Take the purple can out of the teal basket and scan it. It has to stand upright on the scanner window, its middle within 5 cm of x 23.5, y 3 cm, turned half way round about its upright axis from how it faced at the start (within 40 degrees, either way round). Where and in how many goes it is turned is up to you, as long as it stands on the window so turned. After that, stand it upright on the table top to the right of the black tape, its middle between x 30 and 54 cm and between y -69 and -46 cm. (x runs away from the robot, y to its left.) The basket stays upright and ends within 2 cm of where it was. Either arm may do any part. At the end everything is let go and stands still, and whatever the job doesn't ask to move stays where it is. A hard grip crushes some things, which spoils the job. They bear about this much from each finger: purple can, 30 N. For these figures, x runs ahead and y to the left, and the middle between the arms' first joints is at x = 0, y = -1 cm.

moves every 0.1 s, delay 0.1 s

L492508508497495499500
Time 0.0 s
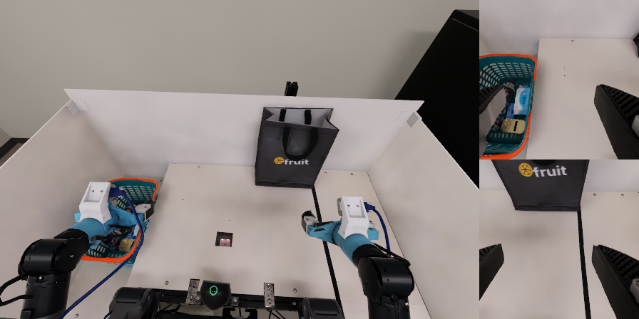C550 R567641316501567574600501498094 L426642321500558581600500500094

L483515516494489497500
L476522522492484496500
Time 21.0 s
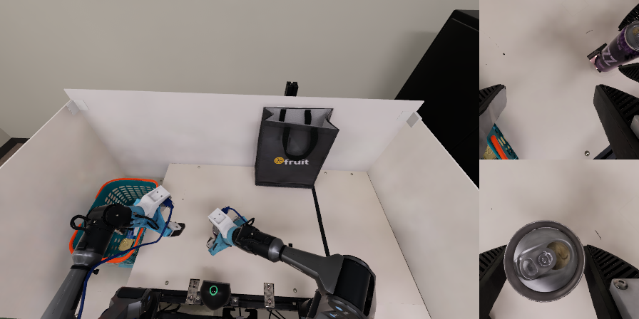C550 R484697323460585536568500574064 L445675323535582546578502437093

R500499501499500501488
R500499500499500501488
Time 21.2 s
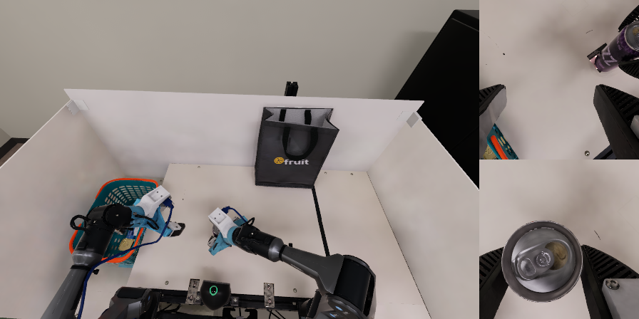C550 R484697323460585536567500574056 L445675323535582546578502437093

R500499500500500500488
R500499500500501500494
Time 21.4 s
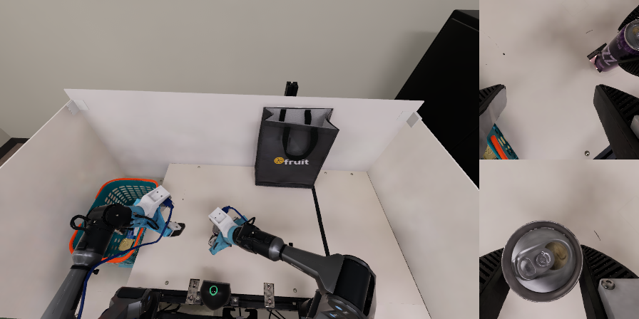C550 R484697323460585535567501574056 L445675323535582546578502437093

R499499499500501500494
R500500499500500500494
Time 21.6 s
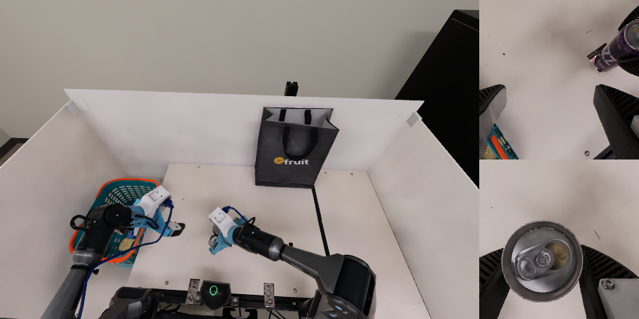C550 R484697323460585536568501573056 L445675323535582546578502437093

R500500500500500500504
hold
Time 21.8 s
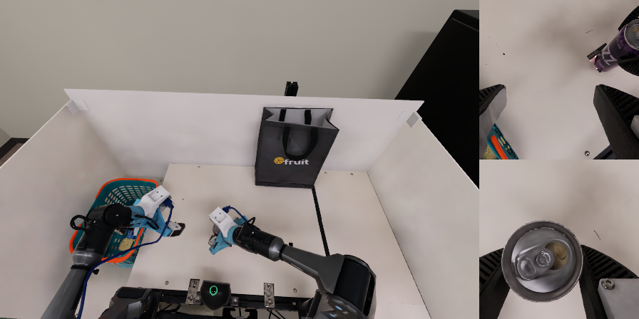C550 R484697323460585536568501573056 L445675323535582546578502437093

hold
R506484501500501500500
R512468502500502500500
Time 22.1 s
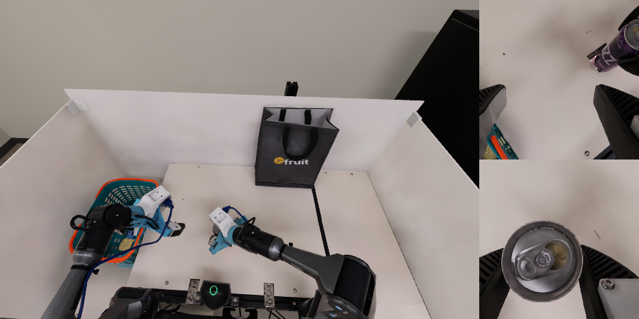C550 R484697323461585535568501573056 L445675323535582546578502437093

R523465505500506500500
R532469508501509501500
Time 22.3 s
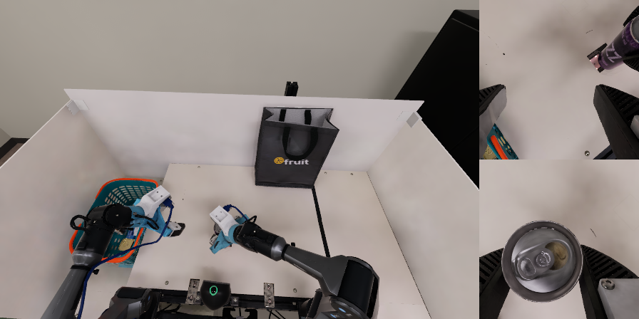C550 R487691323461585536570501572056 L445675323535582546578502437093

R540480510500511501500
R543488510500513500500
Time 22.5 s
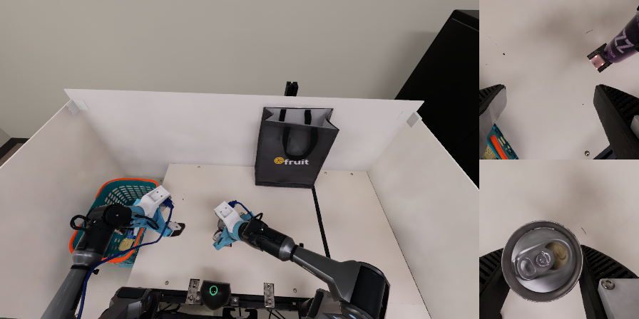C550 R494686325463584539575501567056 L445675323535582546578502437093

R546494510500513499500
R546497509500513499500
